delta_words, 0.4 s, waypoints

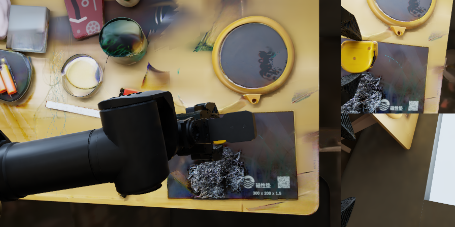R 431 698 71, -31 58 75, 92 1 38, 95. L -62 791 -3, 25 97 2, 12 -1 -99, 58. Camera 863, -21 98 5, 98 21 0

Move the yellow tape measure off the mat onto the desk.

L left 153 up 1 near 3 cw 1 tipleft 1 close 41
